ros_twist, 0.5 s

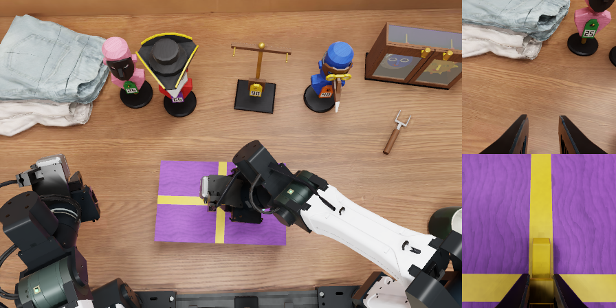R 209 46 103, 9 60 -80, 100 -6 7, 16. L 234 321 205, 81 15 -57, 19 -98 1, 22. Camera 34 33 899, 33 -1 -94, -2 -100 0

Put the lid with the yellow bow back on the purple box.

right_twist: {linear: {x: 0.008, y: -0.007, z: -0.006}, angular: {x: 0.03, y: 0.02, z: -0.01}}
right_gripper: {position: 0.000}
left_twist: {linear: {x: 0.000, y: 0.000, z: 0.000}, angular: {x: 0.00, y: 0.00, z: 0.00}}
left_gripper: {position: 0.022}
